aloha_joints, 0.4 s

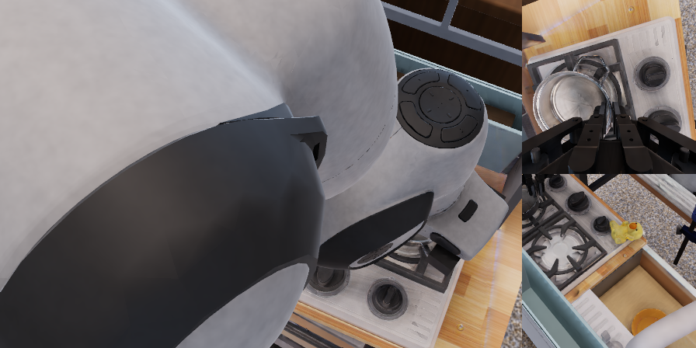R joints -9 -1 -17 -165 8 171 27, 335 -168 55, 10 -2 -99, -96 26 -11, 7. Camera -10 -157 859, 39 18 -90, 41 -91 0
[-0.153, -0.009, -0.298, -2.879, 0.133, 2.976, 0.465, 0.09]

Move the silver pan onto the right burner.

[-0.153, -0.009, -0.298, -2.879, 0.133, 2.976, 0.465, 0.33]
